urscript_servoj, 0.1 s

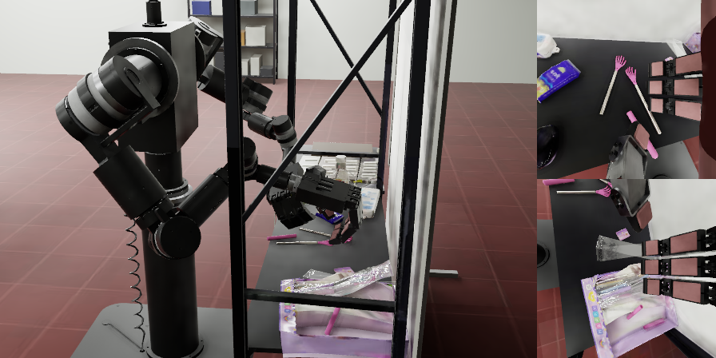R joints 127 -86 -127 -97 -29 68 52, 548 -199 219, 59 70 -40, 49 -70 -52, 32, tips -22 93 158, -36 125 154, -39 144 129, -36 164 103. L joints 35 63 160 85 55 40 102, 395 143 74, -49 -30 -82, -70 69 17, 46, tips -23 -99 155, -28 -145 160, -35 -165 135, -34 -184 108. Camera 518 -1775 925, -10 93 -34, 99 10 0
servoj([2.2252, -1.4926, -2.2117, -1.6888, -0.4990, 1.1905, 0.9086]) # right
rq_move(185) # right
set_thumb([-0.022, 0.093, 0.158]) # right
set_index([-0.036, 0.125, 0.154]) # right
set_middle([-0.039, 0.144, 0.129]) # right
set_ring([-0.036, 0.164, 0.103]) # right
servoj([0.6175, 1.0936, 2.7945, 1.4757, 0.9557, 0.6903, 1.7715]) # left
rq_move(159) # left
set_thumb([-0.023, -0.099, 0.155]) # left
set_index([-0.028, -0.145, 0.160]) # left
set_middle([-0.035, -0.165, 0.135]) # left
set_ring([-0.034, -0.184, 0.108]) # left

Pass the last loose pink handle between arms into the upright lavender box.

rq_move(186) # right
set_index([-0.036, 0.124, 0.153]) # right
set_middle([-0.039, 0.144, 0.128]) # right
servoj([0.7085, 1.1732, 2.6426, 1.0893, 0.6549, 1.1216, 2.2648]) # left
rq_move(160) # left
set_thumb([-0.022, -0.099, 0.156]) # left
set_index([-0.027, -0.146, 0.161]) # left
